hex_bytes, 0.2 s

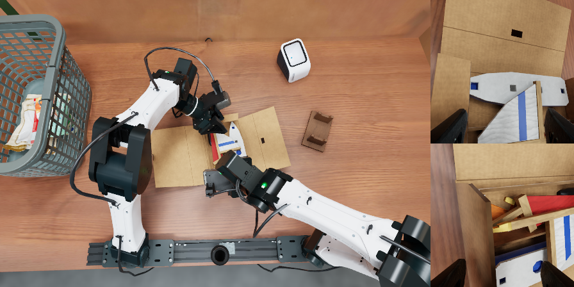R 49 723 161, -23 89 40, -10 -43 90, 54. L 18 699 303, 75 64 -18, 13 -40 -91, 55. Camera 793, 0 95 33, 100 0 0

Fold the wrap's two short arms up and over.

8008008008008008007257F57BF7FD81980B7F26EA
